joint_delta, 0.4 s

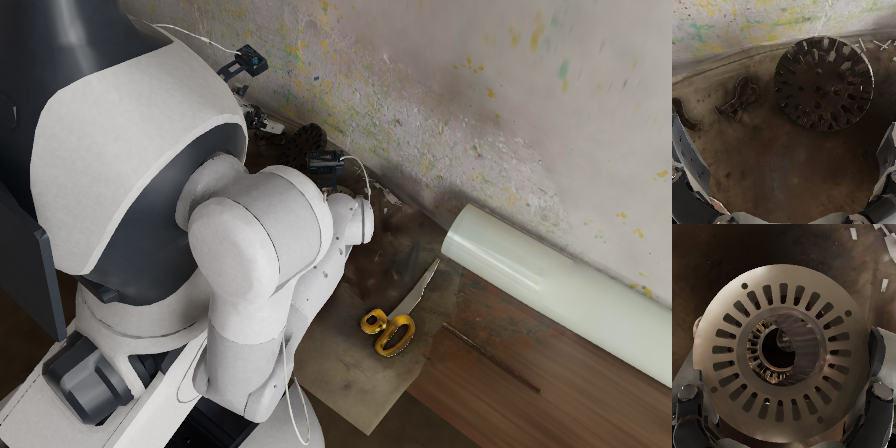R joints -102 -91 74 -100 -96 -28 45, 392 0 91, 53 52 -68, 70 -71 1, 97. L joints 106 -85 -88 -108 84 -8 -39, 453 241 169, 80 -12 -58, -16 -99 -2, 126. Camera -308 -610 1114, 50 43 -75, 66 -75 0

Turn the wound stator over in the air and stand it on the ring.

R502500501497503499500459
